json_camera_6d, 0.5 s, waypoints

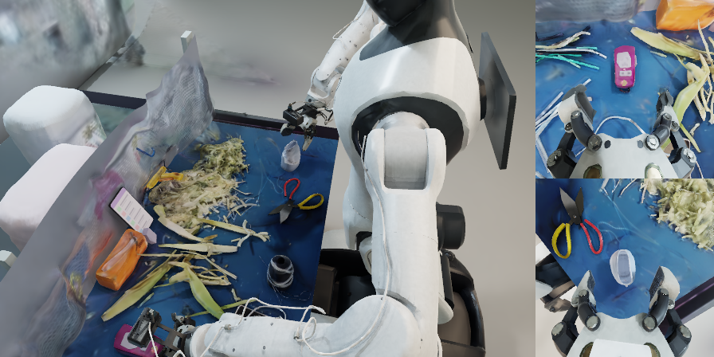R 91 -128 1288, -47 83 29, -66 -55 51, 100. L -247 378 822, -73 26 64, 32 -70 64, 109. Camera 968, 0 -68 -73
{"right": {"position": [0.091, -0.128, 1.288], "rotation": [-0.585, -0.050, -0.809, -0.660, -0.550, 0.512], "gripper": 0.100}, "left": {"position": [-0.247, 0.378, 0.822], "rotation": [-0.610, -0.671, -0.423, 0.318, -0.695, 0.644], "gripper": 0.109}}

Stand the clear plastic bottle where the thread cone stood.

{"right": {"position": [0.106, -0.165, 1.267], "rotation": [-0.588, -0.021, -0.809, -0.674, -0.540, 0.504], "gripper": 0.110}, "left": {"position": [-0.247, 0.378, 0.822], "rotation": [-0.616, -0.666, -0.420, 0.312, -0.696, 0.646], "gripper": 0.110}}
